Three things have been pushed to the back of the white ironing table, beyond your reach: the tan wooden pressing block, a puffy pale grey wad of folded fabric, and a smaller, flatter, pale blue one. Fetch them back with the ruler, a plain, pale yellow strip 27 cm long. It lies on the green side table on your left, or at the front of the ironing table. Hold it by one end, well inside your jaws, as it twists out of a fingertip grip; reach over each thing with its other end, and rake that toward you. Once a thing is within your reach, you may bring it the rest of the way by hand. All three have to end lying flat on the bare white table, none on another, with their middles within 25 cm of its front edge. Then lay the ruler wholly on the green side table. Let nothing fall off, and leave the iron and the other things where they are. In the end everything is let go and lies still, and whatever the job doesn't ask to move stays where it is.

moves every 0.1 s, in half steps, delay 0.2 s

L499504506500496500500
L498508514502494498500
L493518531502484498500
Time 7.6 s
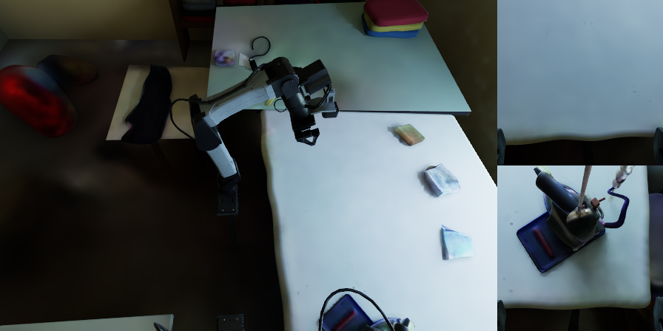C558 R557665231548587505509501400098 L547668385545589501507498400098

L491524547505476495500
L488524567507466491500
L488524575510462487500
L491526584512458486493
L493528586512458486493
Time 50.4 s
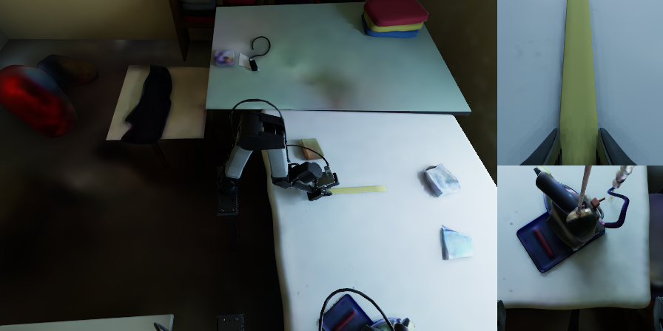C558 R557665231548587505509501400098 L578740368583556504508497400025

L494508513504494499490
L494508511504494501490
L495508507
L495508505
L495508503
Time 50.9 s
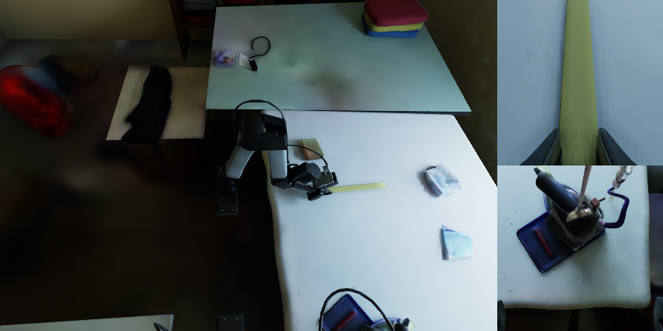C558 R557665231548587505509501400098 L578740370584553508511499401025

L496508501
L496508499
L496508499
L496508499
L496508499
L496508499
L496508499
L496508499
L496506499
L496506499
L496506499
L496506499
L496506499
L496506499
L496504499500502502520
L496502499500502502520
L494500499500502498518
L492500501501502496500
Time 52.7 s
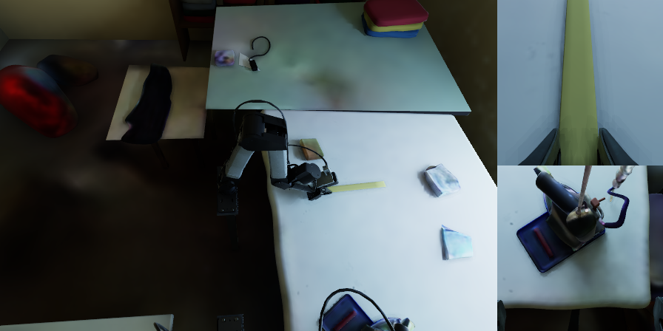C558 R557665231548587505509501400098 L578740370584553509511499401043

L488498500502502488500
L486496500501502480500
L486500498501502478500
L488502500503500480500
L492504501502500488500
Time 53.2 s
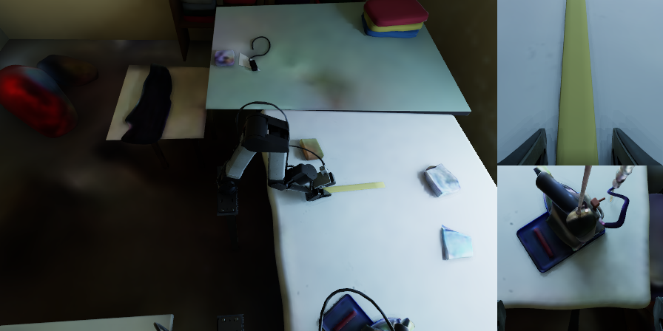C558 R557665231548587505509501400098 L577740370588546508510499401044

L493506503
L494506501
L491510503
L491510503
L491510503
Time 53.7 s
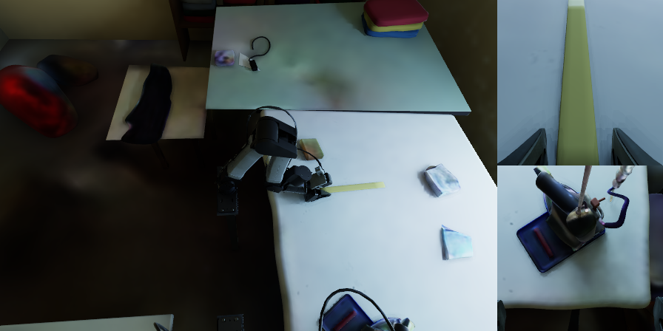C558 R557665231548587505509501400098 L577740370591540509510498401044

L491510503
L491510503
L494508501
L496506501
L496506501
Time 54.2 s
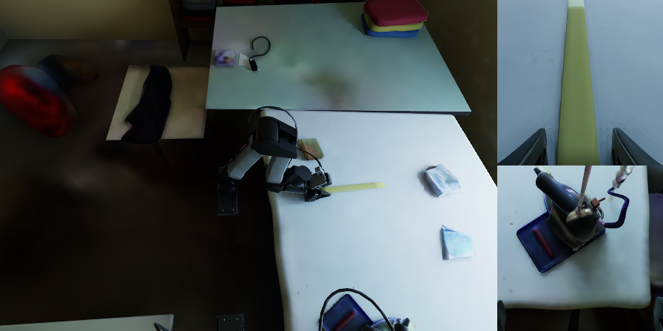C558 R557665231548587505509501400098 L577740370591540509510498401044

L496506501
L496506501502500502460
L496506501500500502460
L499506494498502502476
L499506494498504502476
L499504494498504502476
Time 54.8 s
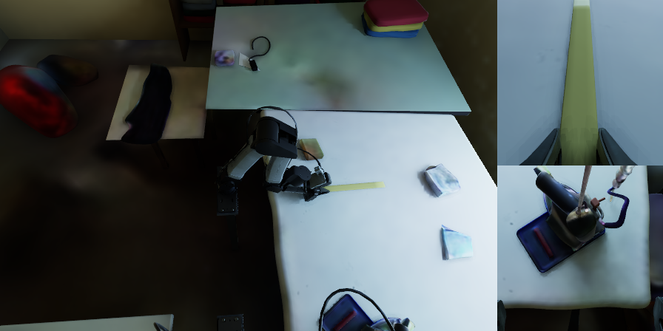C558 R557665231548587505509501400098 L576740371591540511512500401025

L499504492
L499504492
L501504494
L501504494
L499504494
L499504492
L499504492
L499504494
L499498494499504492490
L501490494501504482490
L501486492500504484490
L503478492500504488490
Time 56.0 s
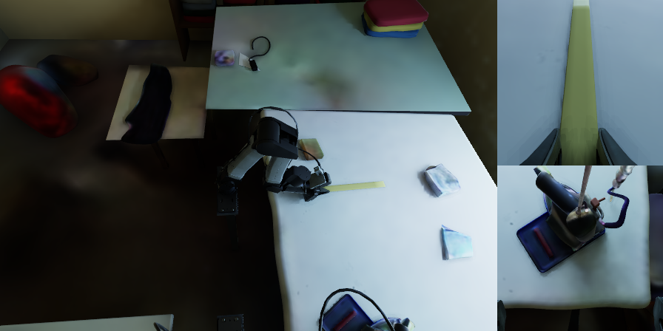C558 R557665231548587505509501400098 L576740371593536511512499401025

L509464493497504491490
L515452494493504491490
L527428496489504490490
L541404496484504485490
L557380499479504481490
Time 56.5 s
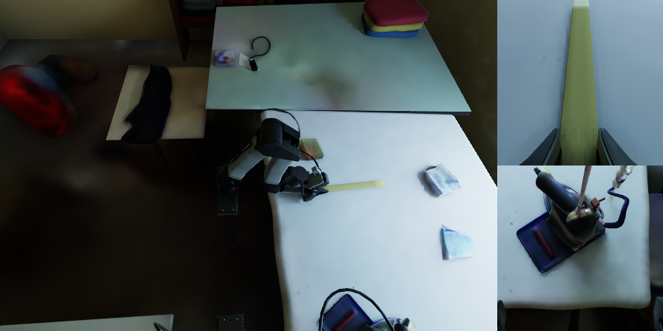C558 R557665231548587505509501400098 L574740371591540511512499401025

L569366500476504474490
L579366500470504473490
L583374499464506472490
L593384500458506473490
L599388501452506470490
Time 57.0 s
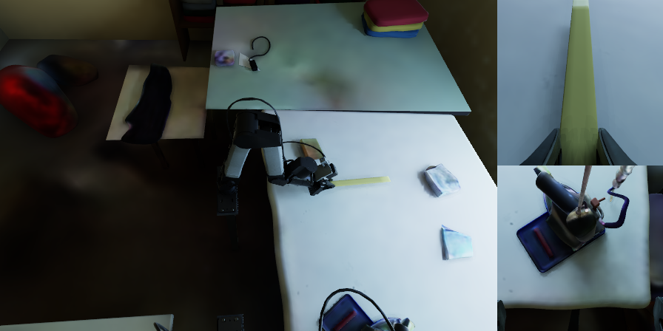C558 R557665231548587505509501400098 L582730373590543507514487402025

L607388500446504467490
L609396501444504469490
L607404500442506469490
L607400502442504469490
L609394503442504467490
